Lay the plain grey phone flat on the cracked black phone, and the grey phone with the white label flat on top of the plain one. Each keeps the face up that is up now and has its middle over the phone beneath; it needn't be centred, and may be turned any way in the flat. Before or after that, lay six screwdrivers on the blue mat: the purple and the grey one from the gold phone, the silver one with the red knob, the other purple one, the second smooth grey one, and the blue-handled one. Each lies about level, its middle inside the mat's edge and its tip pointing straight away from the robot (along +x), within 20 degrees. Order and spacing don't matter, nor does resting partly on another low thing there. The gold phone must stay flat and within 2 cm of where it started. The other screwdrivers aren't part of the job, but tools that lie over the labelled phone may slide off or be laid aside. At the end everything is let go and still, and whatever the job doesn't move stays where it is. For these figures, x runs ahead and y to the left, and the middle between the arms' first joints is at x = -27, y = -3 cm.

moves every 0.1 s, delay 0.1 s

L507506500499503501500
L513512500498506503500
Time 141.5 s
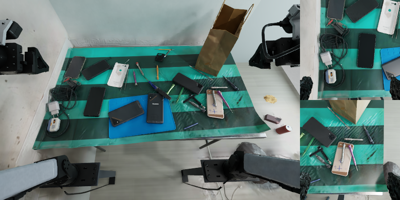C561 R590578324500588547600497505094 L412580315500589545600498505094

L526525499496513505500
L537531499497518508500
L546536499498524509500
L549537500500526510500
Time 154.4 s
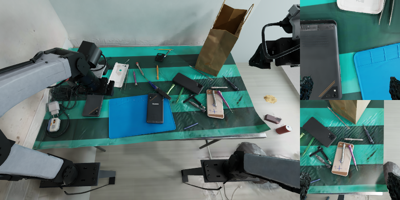C561 R590578324500588547600497505094 L454632326506598520599496490093

L573501494496493499500
L572505491494493499500
L572504490494493499500
L573502490495494499500
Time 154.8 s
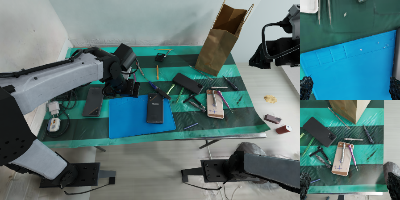C561 R590578324500588547600497505094 L480634324509598516599493491093

L569502490495494499500
L564503488494495500500
L548503489494495500500
L536502490494496501500
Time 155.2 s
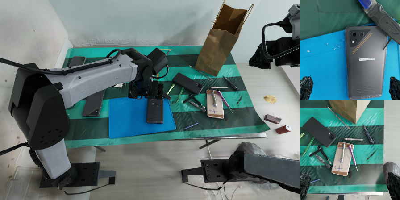C561 R590578324500588547600497505094 L503635323511598514599490492093

L522501490495496501500
L516500491496497501500
L509501491496498501500
L506501492496499501500
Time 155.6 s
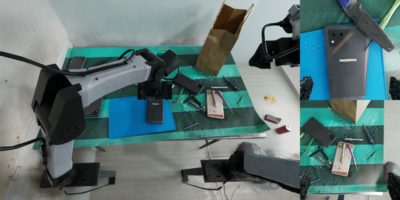C561 R590578324500588547600497505094 L508635322510599513599490495093

L505501493497500501500
L505500494497500501500
L505500495
L505500495
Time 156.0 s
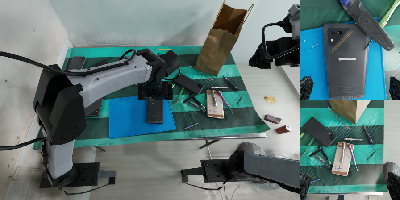C561 R590578324500588547600497505094 L508635322510599512599490496093

L504501494
L502501495
L500500497
hold
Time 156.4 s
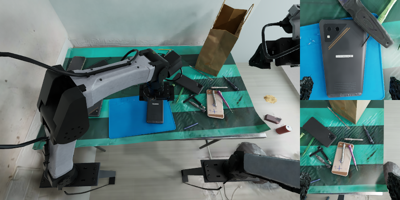C561 R590578324500588547600497505094 L509636320509599510600491496093

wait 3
L500507499499500501500
L501515498498501503500
L500527495496502505500
L500536493494502507500
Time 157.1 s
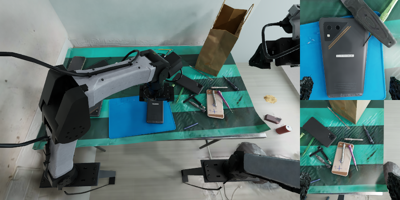C561 R590578324500588547600497505094 L509639320507599507600493496093

L499533493495502507500
L499527494496502505500
L499517497498501503500
L499511498498501502500
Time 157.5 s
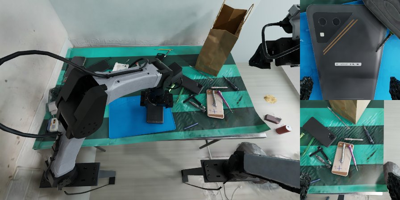C561 R590578324500588547600497505094 L508649318500600501600500495093

L499509499
L499509499
L500506499
L500504500
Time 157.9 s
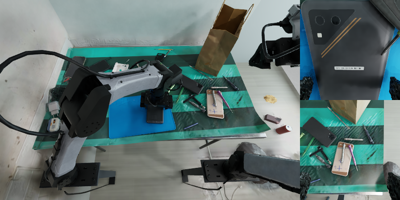C561 R590578324500588547600497505094 L508650318499600500600501495093

L500504499
L500504499
L500504500
L500504500
L500504500
L500504500
L500504500
L500503500
L500503500
L500502499
L499502499
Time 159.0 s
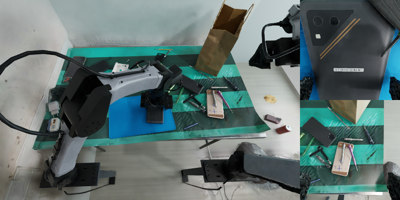C561 R590578324500588547600497505094 L508651318499600500600501495093

hold
hold
hold
hold
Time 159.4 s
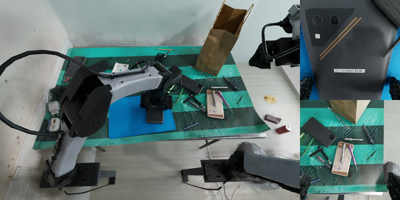C561 R590578324500588547600497505094 L508651317499600500600501495093

L500499500500500501460
L500500500500500501460
L500500500500500501460
L500499500500500501460
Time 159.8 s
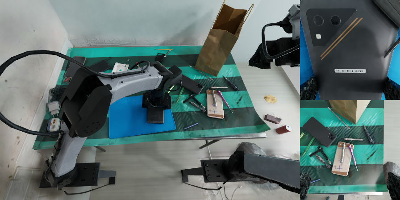C561 R590578324500588547600497505094 L508651317499600500600501495079

L499499500500500501460
L497498499
L494495497
L489495495
L484494492
L478489490
L473484488500500501490
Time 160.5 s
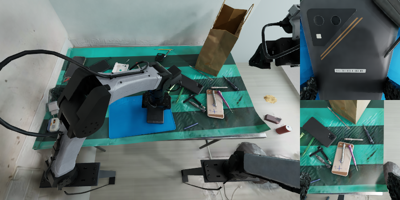C561 R590578324500588547600497505094 L508651317501600502600499494079

L472474488500500501490
L475464490501499499490
L482460496502498497490
L487457501504498496490
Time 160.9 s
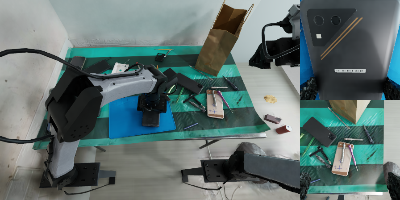C561 R590578324500588547600497505094 L502650313499600500600501492079

L491462503504498496490
L492469502503498497490
L492474501502498497490
L493475502502498497490
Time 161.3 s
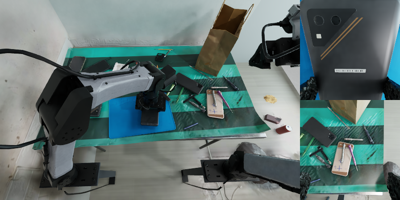C561 R590578324500588547600497505094 L502646313500600501600500492079

L494475502503498497490
L494475503503498497490
L495476503503499497490
L497482502502499497490
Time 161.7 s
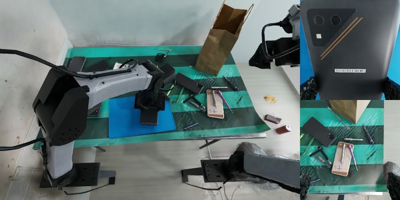C561 R590578324500588547600497505094 L500642314501600502600499494079

L499490500
hold
L500503499
L500503500
